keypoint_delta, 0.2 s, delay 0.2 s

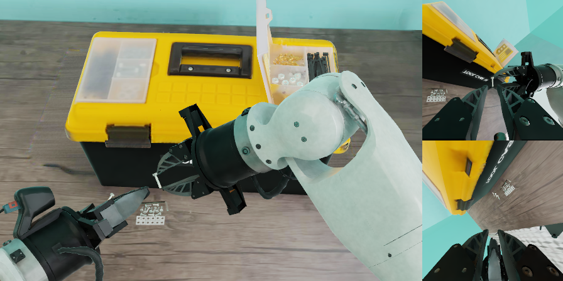R -65 584 413, -73 67 16, 43 62 -65, 21. L -98 588 386, 70 13 70, 52 -76 -38, 19. Camera 784, 0 77 64, 100 0 0

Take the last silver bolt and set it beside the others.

R501499501505507493496494507 L509500508503495499498502503
